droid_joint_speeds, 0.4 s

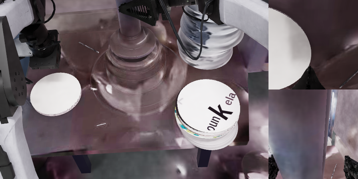R joints 19 118 96 2 -65 -17, 454 86 264, 9 99 -15, 100 -9 -3, 81. L joints 10 119 93 -52 0 -87, 440 305 57, 21 3 -98, 97 10 21, 0. Camera -118 1 705, 59 10 -80, 6 -99 -8

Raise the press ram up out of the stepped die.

[0.00, -0.01, -0.02, 0.01, 0.00, -0.01, 0.98, 0.00, 0.00, 0.00, 0.00, 0.00, 0.00, 1.00]
